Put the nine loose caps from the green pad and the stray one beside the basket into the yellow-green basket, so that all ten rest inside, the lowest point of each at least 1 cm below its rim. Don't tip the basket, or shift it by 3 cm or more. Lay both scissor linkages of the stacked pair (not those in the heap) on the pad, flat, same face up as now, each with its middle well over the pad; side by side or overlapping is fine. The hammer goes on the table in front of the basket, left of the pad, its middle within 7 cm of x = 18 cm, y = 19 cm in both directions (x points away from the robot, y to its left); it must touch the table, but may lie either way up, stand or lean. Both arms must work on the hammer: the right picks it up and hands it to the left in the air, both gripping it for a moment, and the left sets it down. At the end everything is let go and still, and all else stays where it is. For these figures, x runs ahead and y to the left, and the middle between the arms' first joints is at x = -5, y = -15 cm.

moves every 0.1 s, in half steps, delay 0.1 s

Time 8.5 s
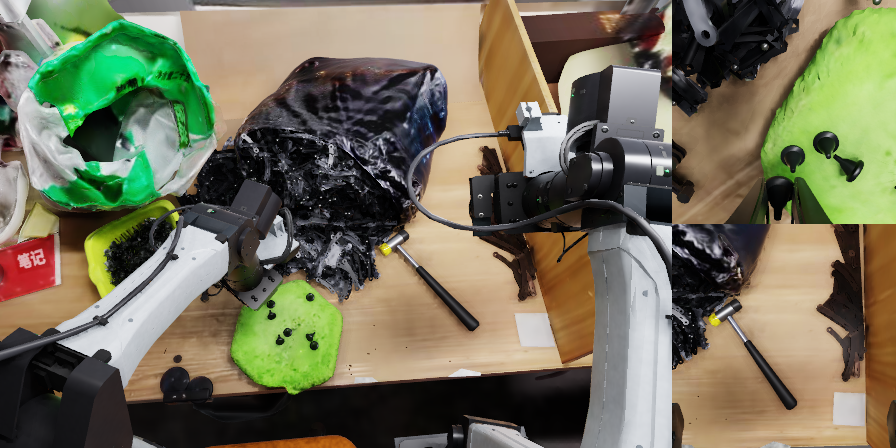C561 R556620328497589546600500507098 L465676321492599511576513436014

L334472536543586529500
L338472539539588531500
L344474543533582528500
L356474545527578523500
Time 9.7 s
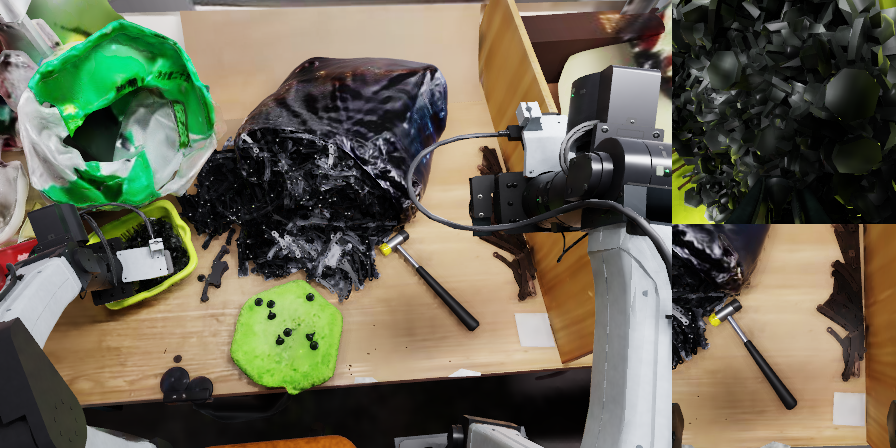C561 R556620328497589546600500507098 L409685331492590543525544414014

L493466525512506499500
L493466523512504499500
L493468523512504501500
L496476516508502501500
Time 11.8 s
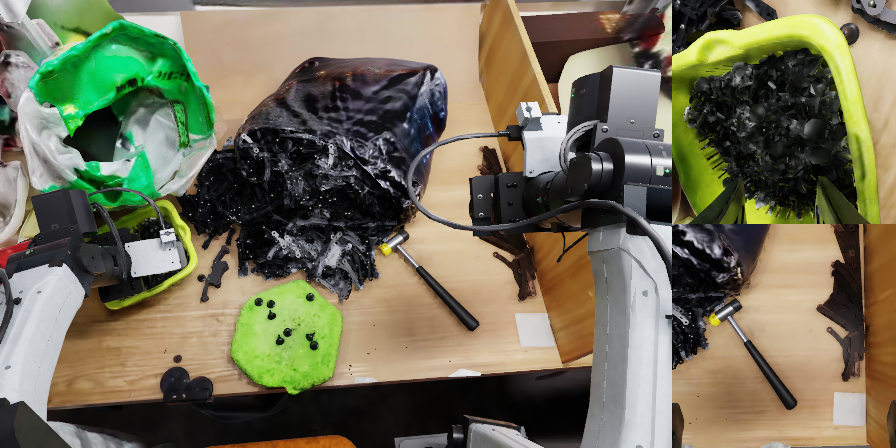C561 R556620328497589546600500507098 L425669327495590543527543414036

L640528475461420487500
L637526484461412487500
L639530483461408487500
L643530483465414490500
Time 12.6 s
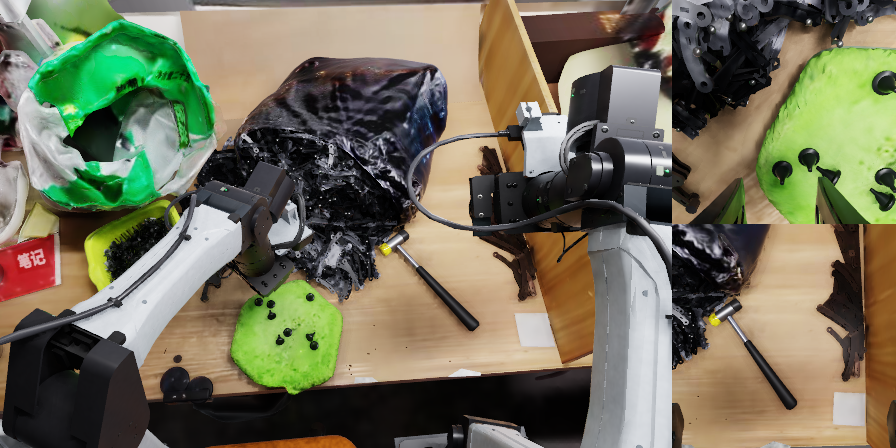C561 R556620328497589546600500507098 L477673323495600504576506435036

L589564481490476501500
L548572486492484503500
L523572491494490503500
L503556488493494505500
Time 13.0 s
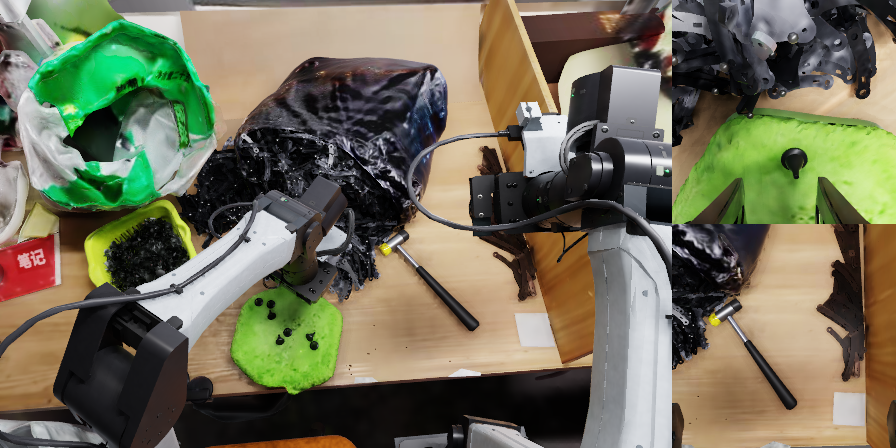C561 R556620328497589546600500507098 L491679322497600501582503443036

L495548477489496509500
L493542475489498509500
L495540477489500509500
L493540477489500509500
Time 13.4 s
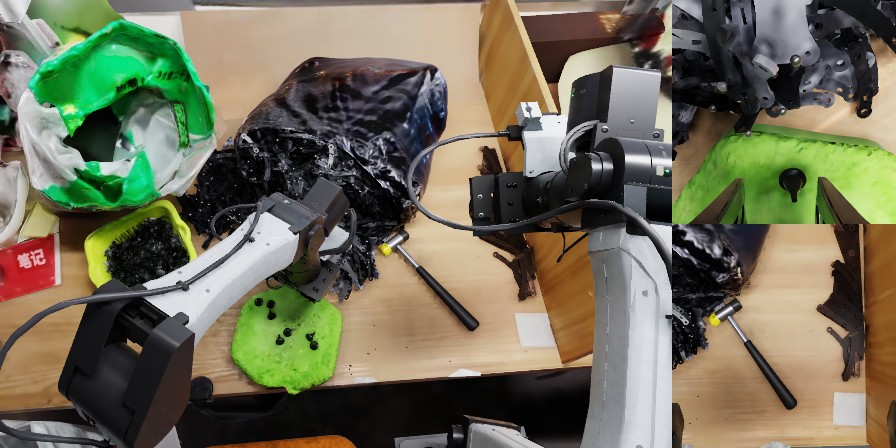C561 R556620328497589546600500507098 L492680324498600503584503445036

L493540477489500509500
L494532481493500507500
L497516490
L498506496
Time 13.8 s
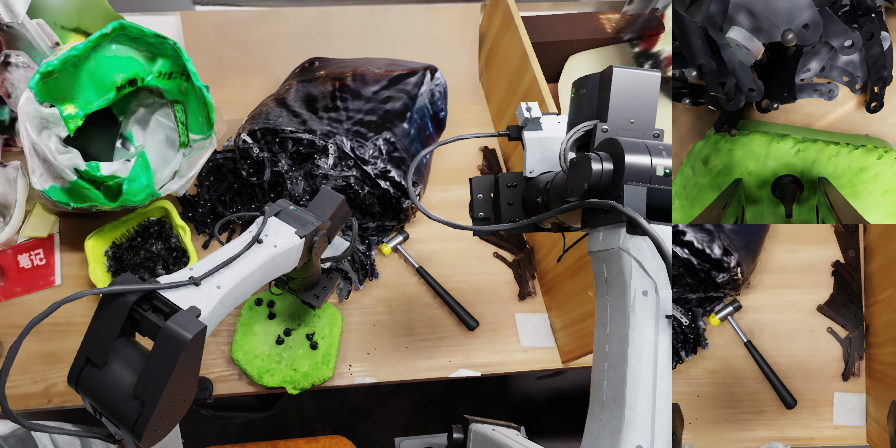C561 R556620328497589546600500507098 L491685321496600499583503445036

L498504498
hold
hold
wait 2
L498502498498500500477
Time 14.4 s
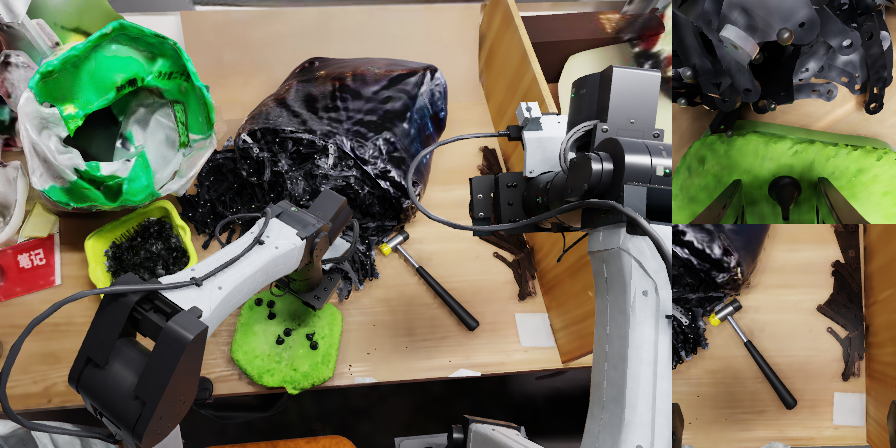C561 R556620328497589546600500507098 L491685321495600499584503445036

L498502498498500500477
L496502500498500500488
L496502500
L496502500
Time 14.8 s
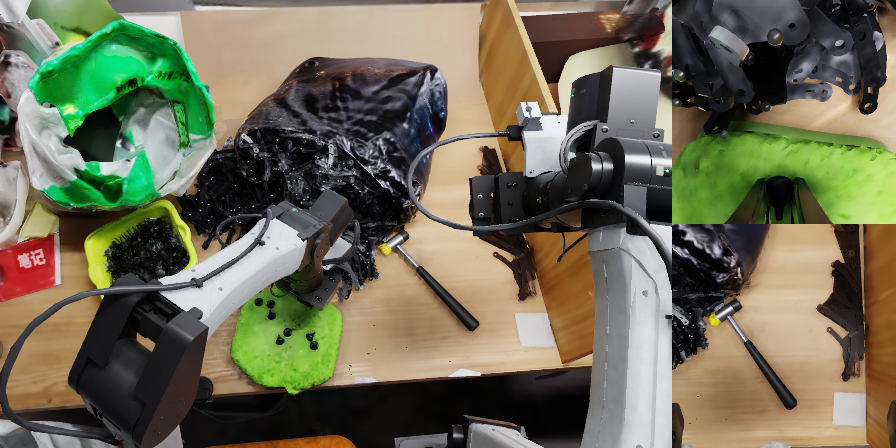C561 R556620328497589546600500507098 L492685321496600499583503445014

L494502499
L499470508
L502440514
L459422525512512503500
L420412543530522502500
L366424538543540507500
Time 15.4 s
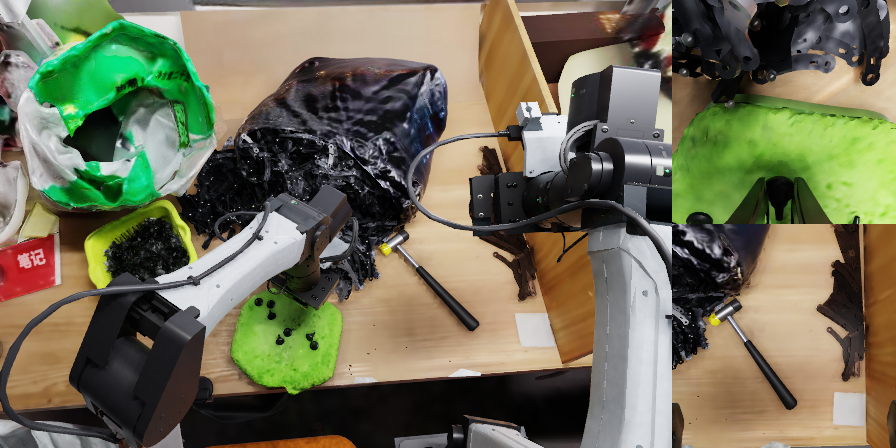C561 R556620328497589546600500507098 L488682319492600495582503443014

L337438529552554516500
L327456529557568525500
L325464531556576533500
L328466541554580537500
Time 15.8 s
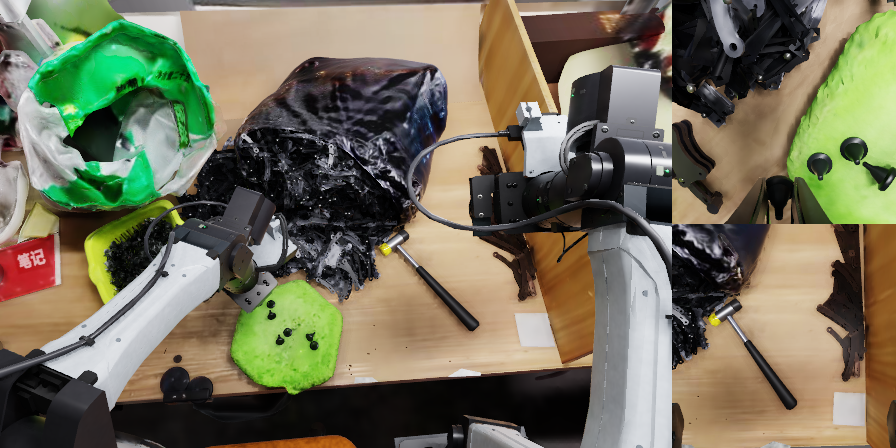C561 R556620328497589546600500507098 L463676323491597524569524432014

L333468548551582541500
L340472553542578537500
L352474555534574534500
L374480561521560523500
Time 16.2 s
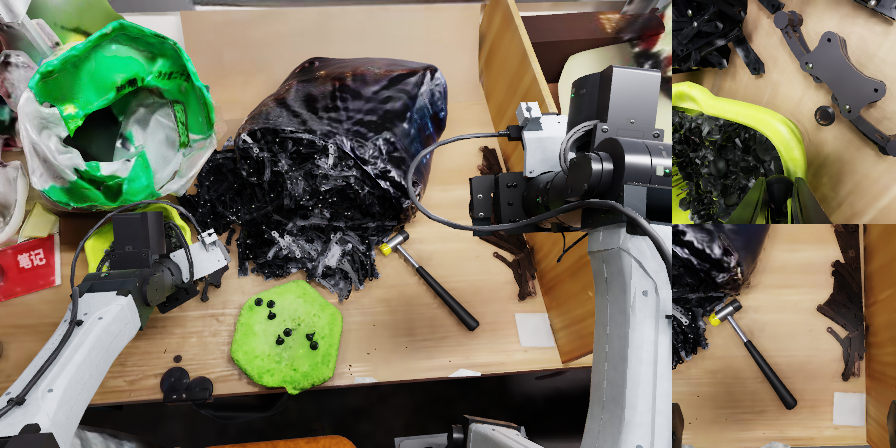C561 R556620328497589546600500507098 L432676329485584552543553427014

L390496561511546511500
L432508562509534505500
L460502568520524504500
L488488551518518504500
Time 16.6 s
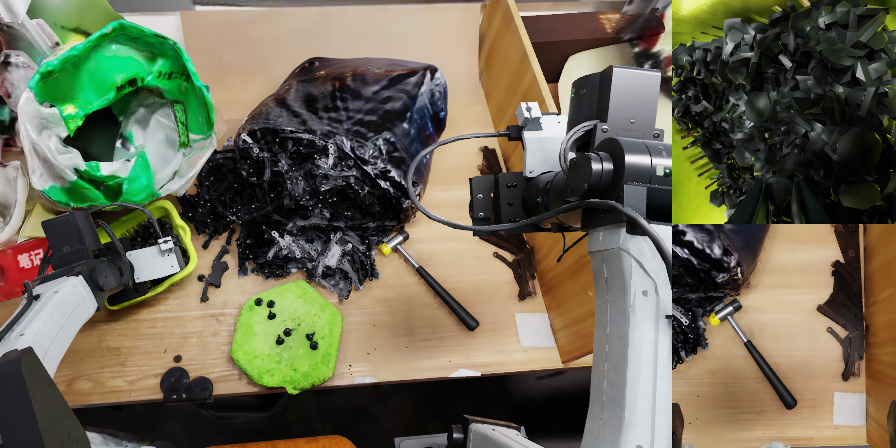C561 R556620328497589546600500507098 L413683334489583555528556422014

L494476534512512501500
L495464528512508501500
L493462527512506501500
L491462527512504501500
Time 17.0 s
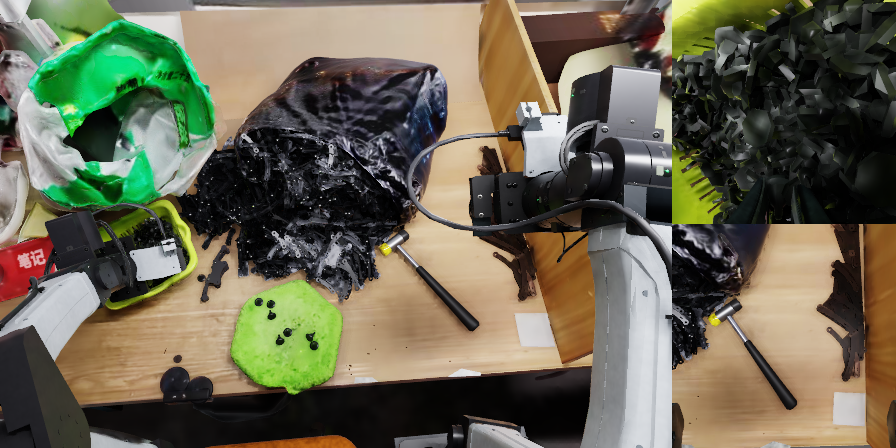C561 R556620328497589546600500507098 L413685336491582556523557421014

L491462527512504501500
L493468523510502501500
L496476516508502501500
L499486508
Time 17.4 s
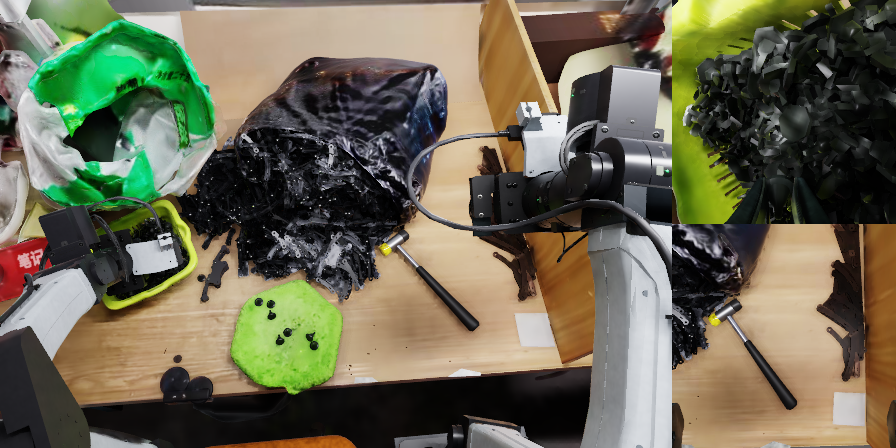C561 R556620328497589546600500507098 L413682339492580560522560423014

L498490504
L498492502
L498492502
L498494502
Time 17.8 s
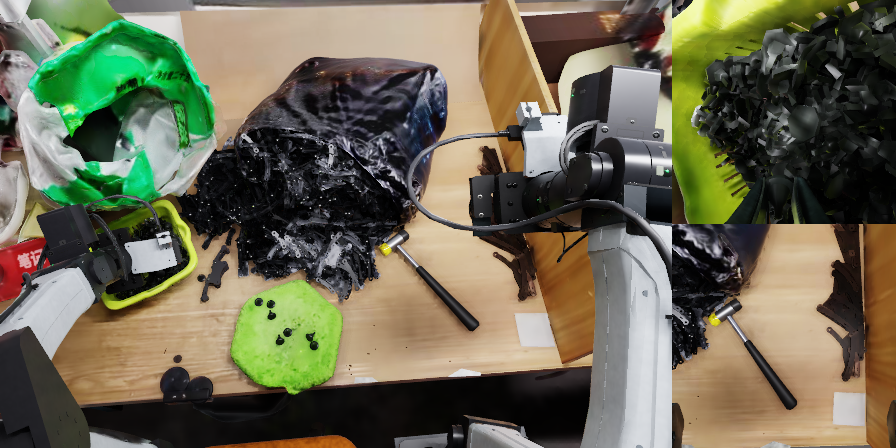C561 R556620328497589546600500507098 L413682339493579560522560423014

L498494502
L500494502
L500494500
L500494500
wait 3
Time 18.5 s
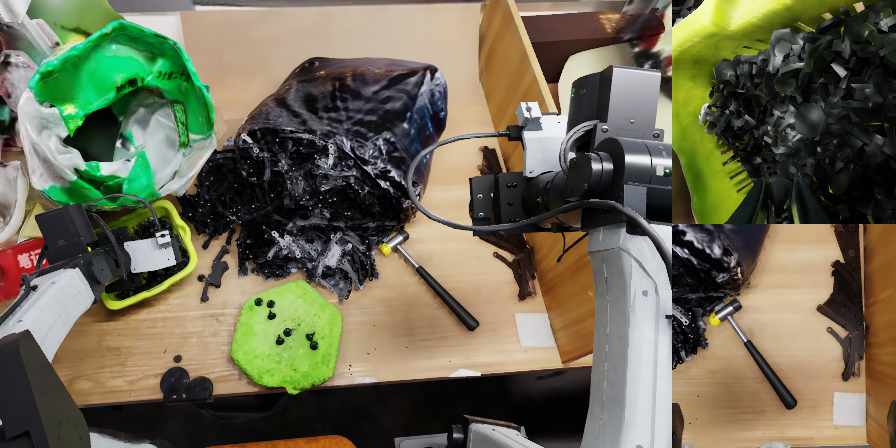C561 R556620328497589546600500507098 L412681339492579561522561424014

hold
L503472490500500500523
L506444483500500500523
L551432460502500500511
L591434447
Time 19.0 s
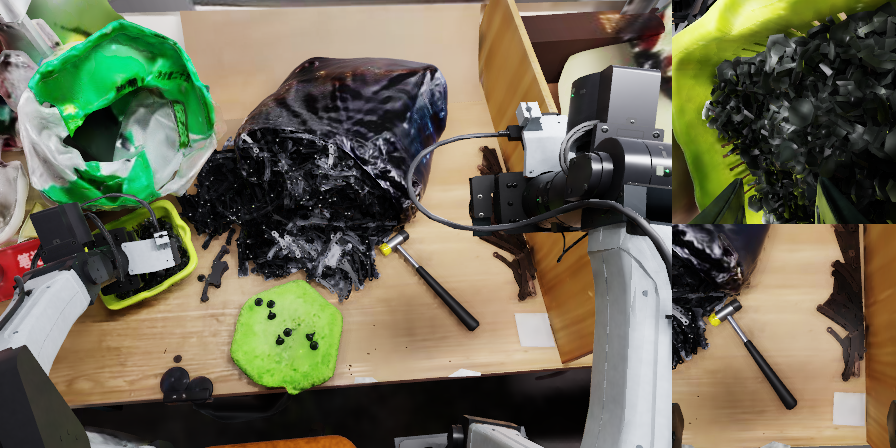C561 R556620328497589546600500507098 L414676337493579560522560423036

L634472422482502500500
L655518404458502497500
L649538401436502500500
L641532404425500505500
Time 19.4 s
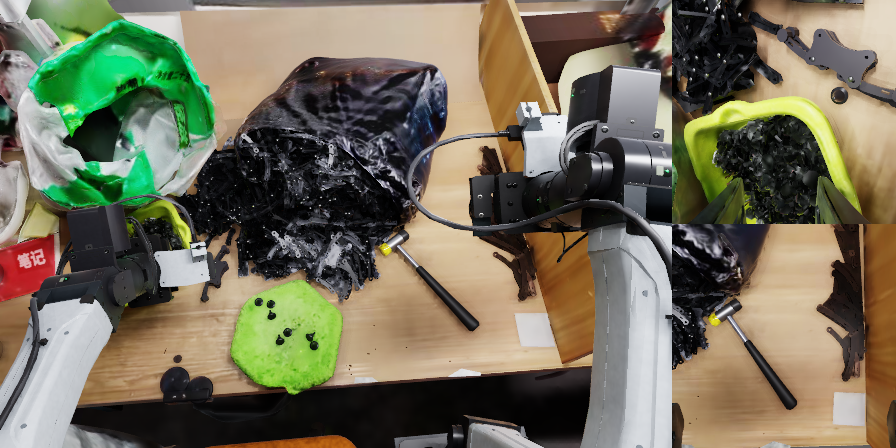C561 R556620328497589546600500507098 L437668324499586552515551415036

L631524431431500508500
L631532451437498508500
L595566479451496508500
L564588508465492508500
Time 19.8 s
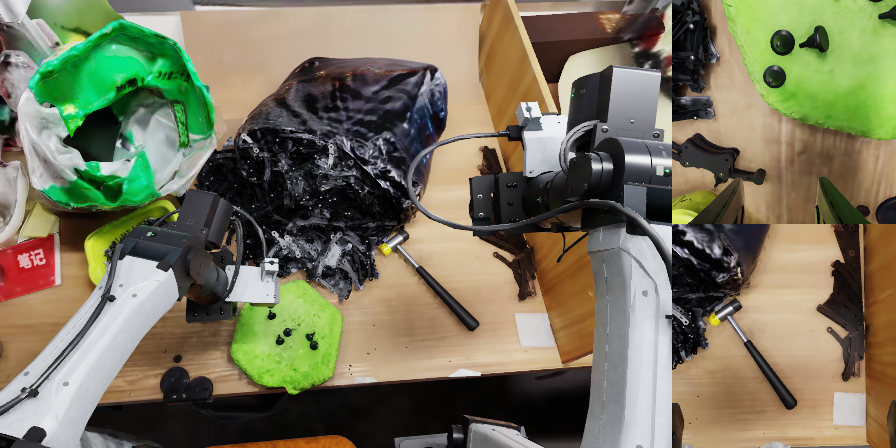C561 R556620328497589546600500507098 L462671311499599514505514401036

L530586518479492506500
L520574519490494503500
L513544508494498501500
L507528495492498503500
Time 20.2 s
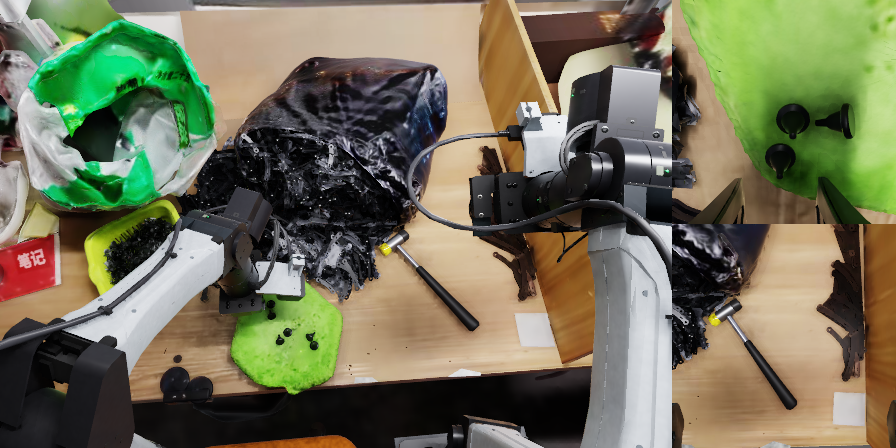C561 R556620328497589546600500507098 L467682315497600505508505400036

L505522489492500503500
L505520489492500503500
L505520489492500503500
L505518489492500503500
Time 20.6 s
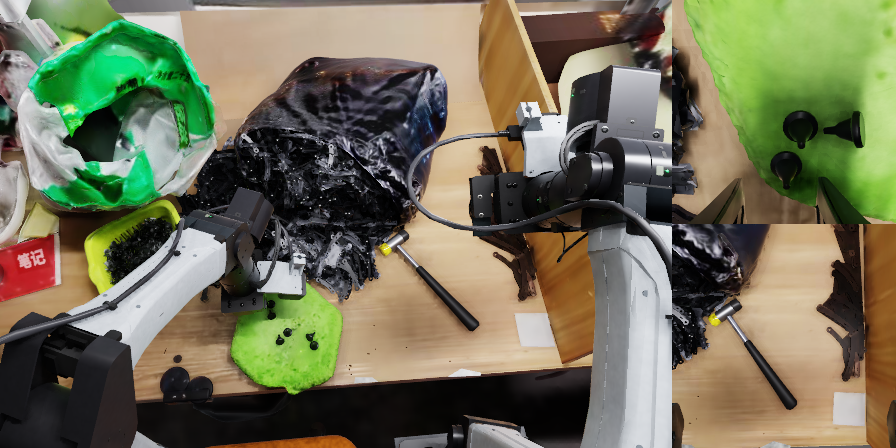C561 R556620328497589546600500507098 L467683316497600505509505401036

L505514491494500501500
L503508492
L501504494
L500504496
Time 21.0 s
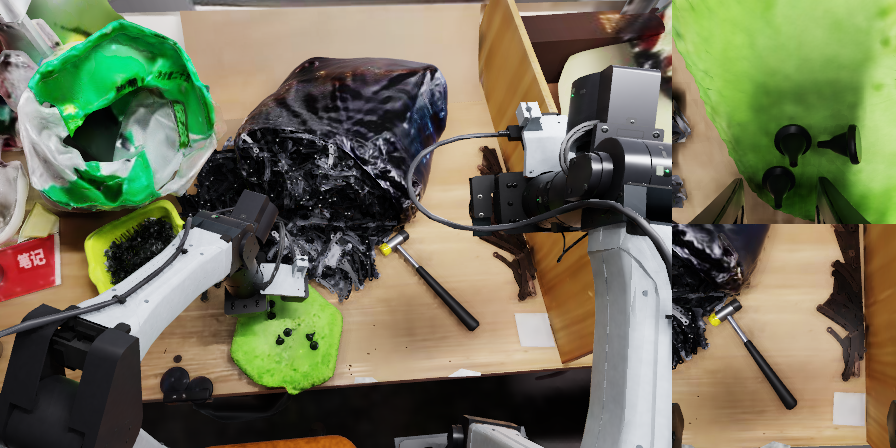C561 R556620328497589546600500507098 L468685315497600503509503400036

L498504496
L498504496
L500502496
L498502496
hold
L498502496
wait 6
L500500500500500500476
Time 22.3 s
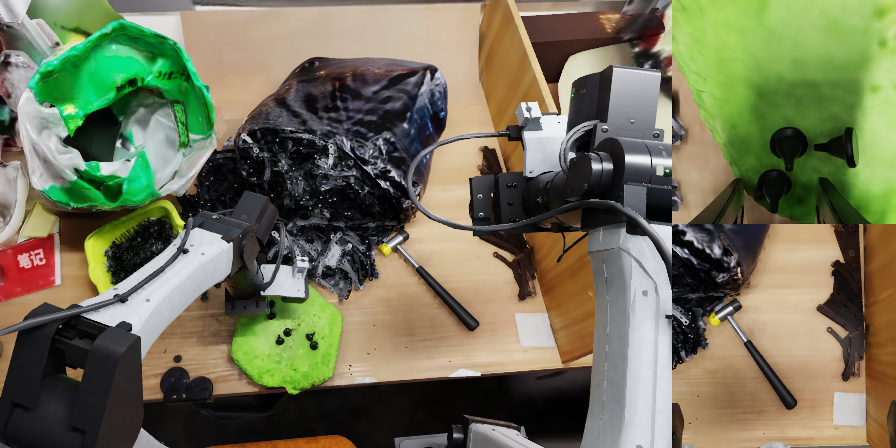C561 R556620328497589546600500507098 L468685315497600502509502400036

L500500500500500500476
L500500498500500500489
hold
hold
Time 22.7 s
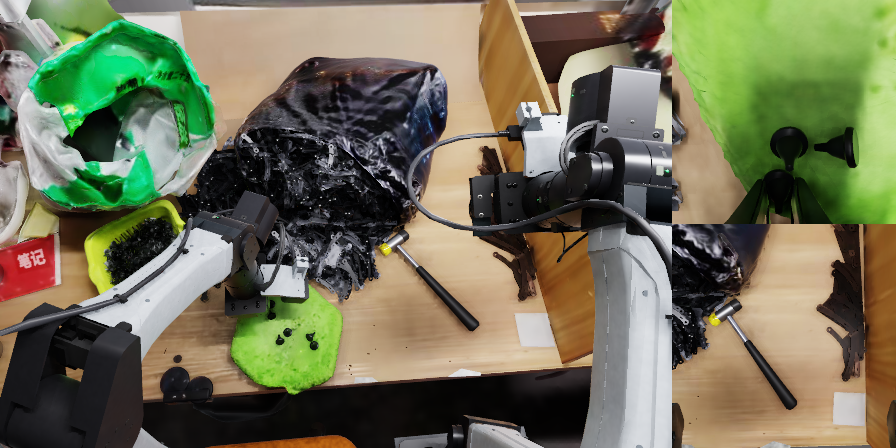C561 R556620328497589546600500507098 L468685315497600502509502400014

hold
L495470509
L492440519
L445428540519486496500
L401426567543474493500
L355436569557458493500
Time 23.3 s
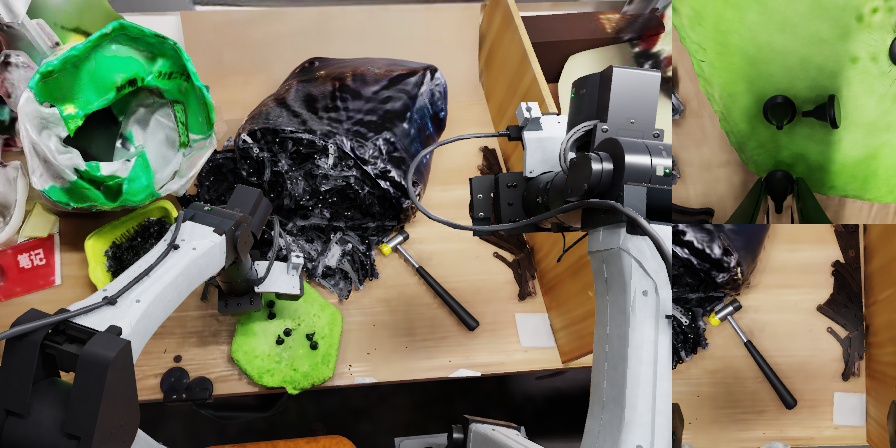C561 R556620328497589546600500507098 L464680316497600502514502401014

L338450559561452493500
L336464559557452495500
L342468559551454494500
L360486561537470494500
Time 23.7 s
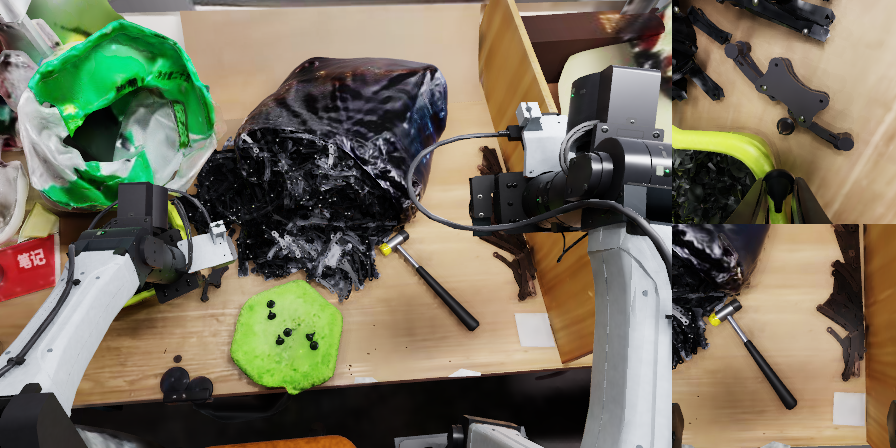C561 R556620328497589546600500507098 L437673328495593535543534416014

L374504559525482497500
L422538547510496497500
L461552540506502499500
L486526529506506501500
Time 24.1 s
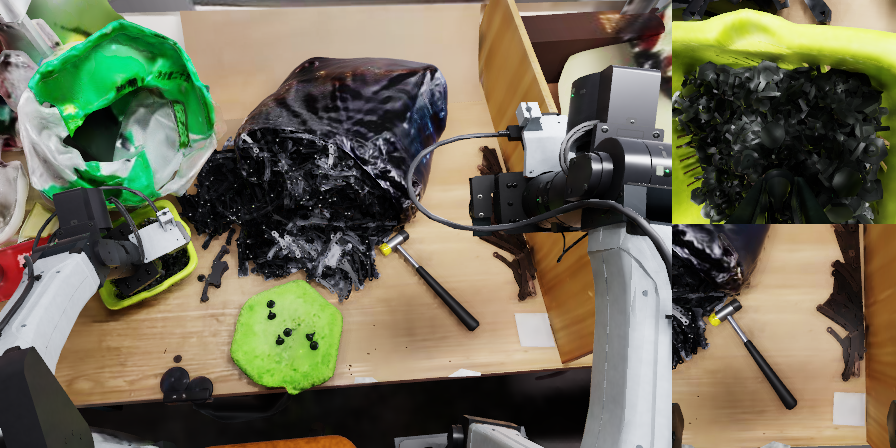C561 R556620328497589546600500507098 L419678336492589546554542427014

L491510511
L491500505
L489498507
L489498505
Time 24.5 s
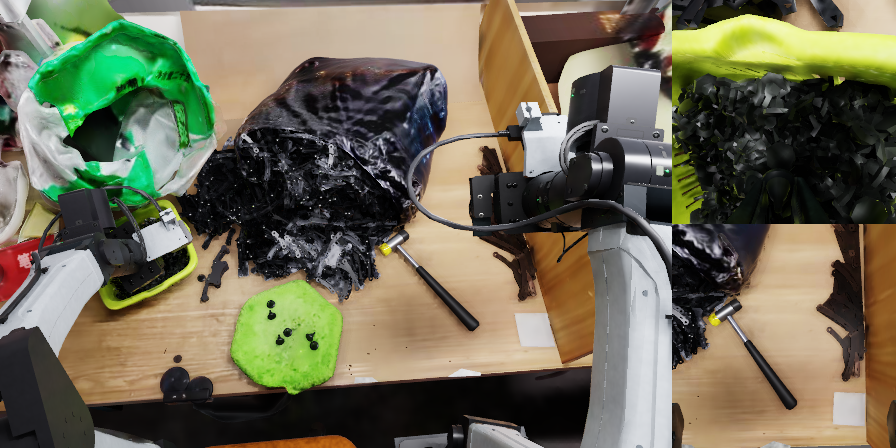C561 R556620328497589546600500507098 L419680338493588547553543427014

L489498505
L489498505
L491498505
L495496505
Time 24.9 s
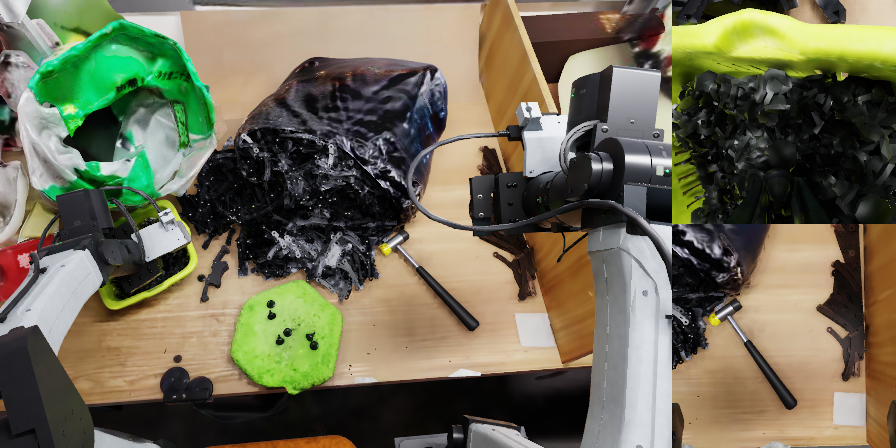C561 R556620328497589546600500507098 L419681338493588547552543426014

L497496506
L497494506
L498494504
L498494504
L498494504
L498494504
L500494504
L500494504
L500494504
L502466498502500500523
L505440491502500500523
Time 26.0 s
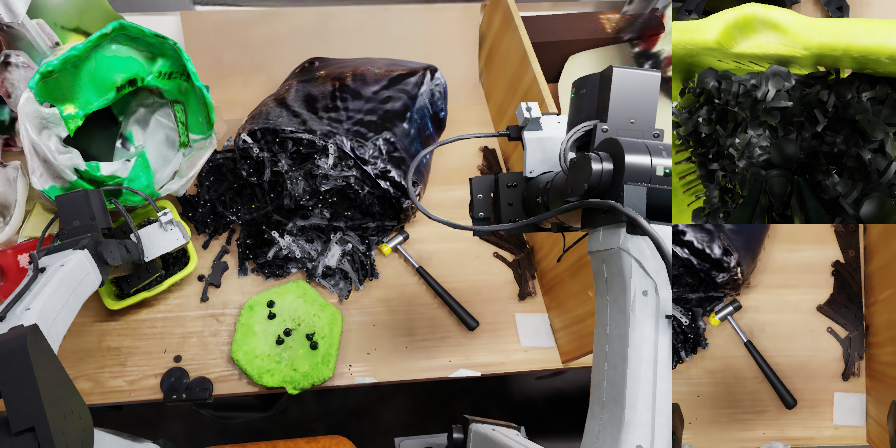C561 R556620328497589546600500507098 L418681338493588547552543426020

L548434468500492500511
L590434453502486498500
L611462445491460491500
L607504432474432483500
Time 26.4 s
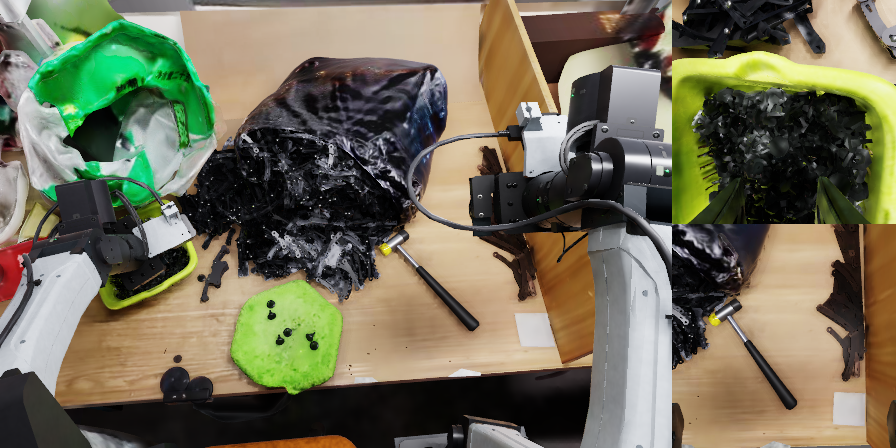C561 R556620328497589546600500507098 L427670335494588547553543427036

L582530435464410480500
L565524447466398482500
L557514463472394484500
L558508467474394485500
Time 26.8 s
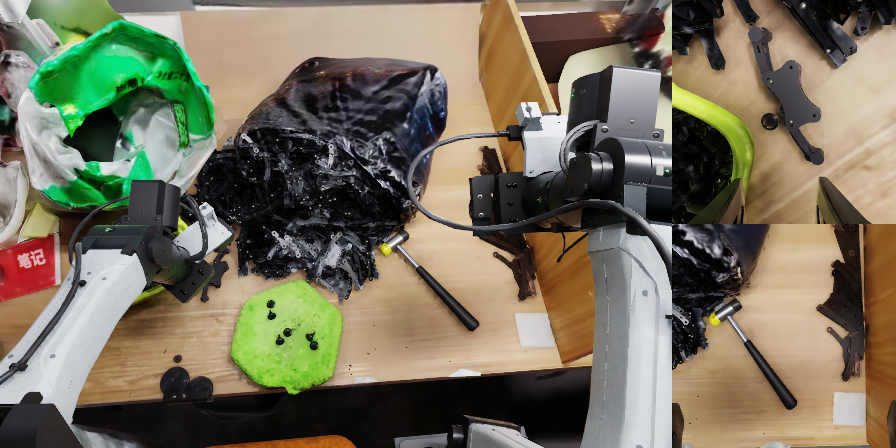C561 R556620328497589546600500507098 L444672326492596525579521443036

L567510464474394485500
L577510461472394484500
L596516453475408487500
L615522446481422488500
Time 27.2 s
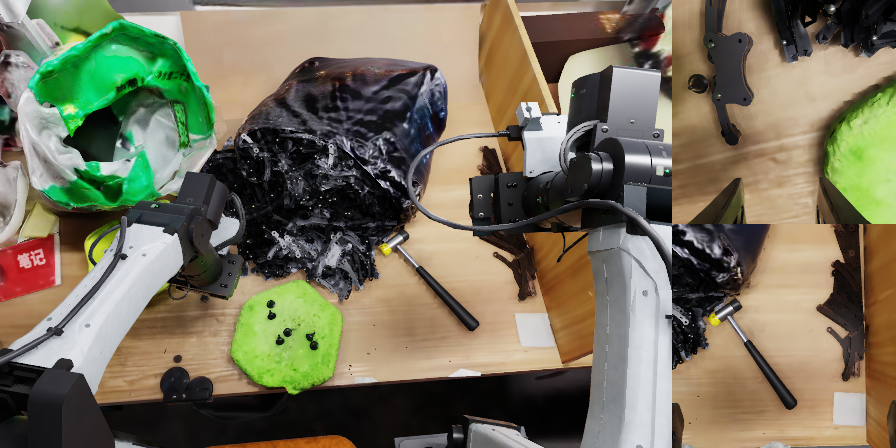C561 R556620328497589546600500507098 L455673322493600504598508483036

L609536447489446493500
L591550447490464497500
L548566455490476503500
L515574462487482505500
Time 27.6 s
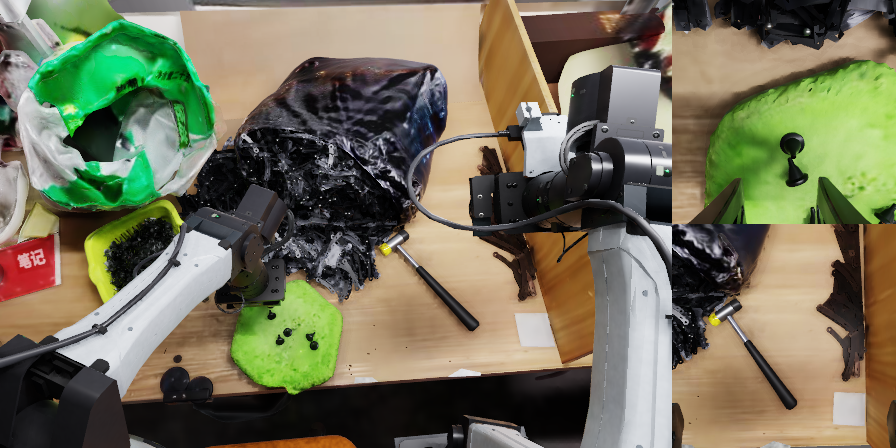C561 R556620328497589546600500507098 L472677318499600501600501505036

L494556469489488507500
L491536471491492507500
L493522475493496507500
L493518477493498507500
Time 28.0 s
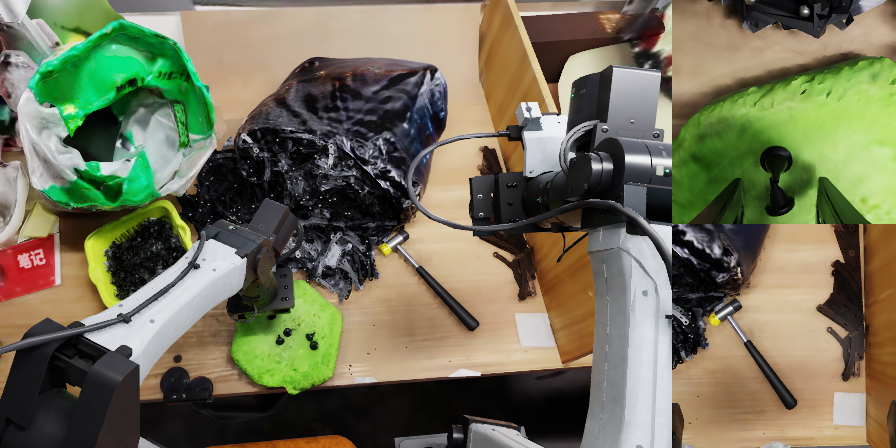C561 R556620328497589546600500507098 L473683317499600499599501511036

L493518475493500507500
L493518475493500507500
L492514481495500505500
L493508489
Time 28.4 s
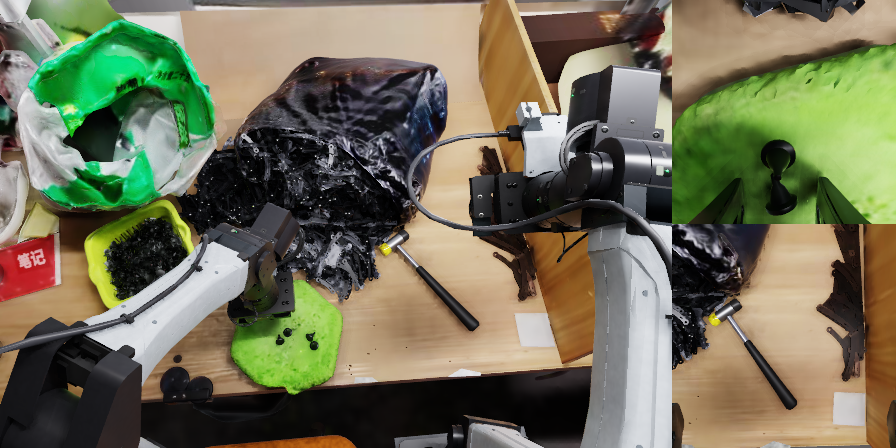C561 R556620328497589546600500507098 L473684315498600497599502511036

L497504496
hold
hold
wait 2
L498500500500500502476
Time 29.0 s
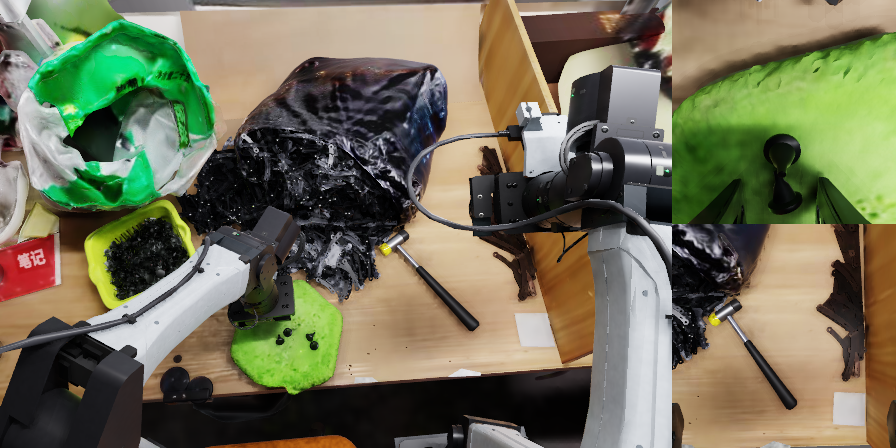C561 R556620328497589546600500507098 L473685314498600496599503512036

L498500500500500502476
L498500500500500500489
hold
hold
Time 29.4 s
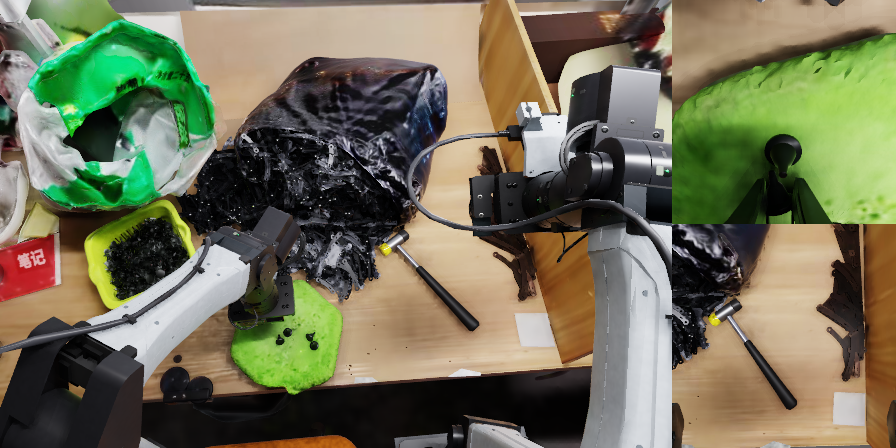C561 R556620328497589546600500507098 L473685314497600496599503511014

hold
L501472508
L502442516
L463422538516496500500
L428416564537492496500
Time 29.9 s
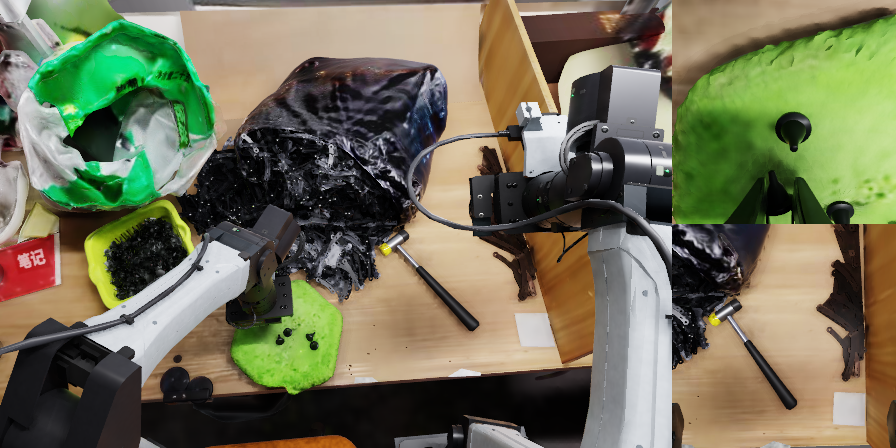C561 R556620328497589546600500507098 L472683312496600492599505511014

L377434564555490497500
L350452554564490500500
L337476535564492504500
L336484526562494507500
